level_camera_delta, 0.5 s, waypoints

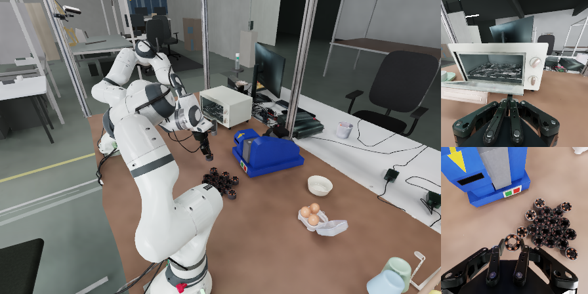R -64 739 1043, 29 96 0, 1 0 -100, 44. L -82 766 1501, 63 29 72, 75 -2 -66, 0. Camera 853, 0 55 83, 100 0 0

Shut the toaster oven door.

R438522450500540500460 L530446537501500502500
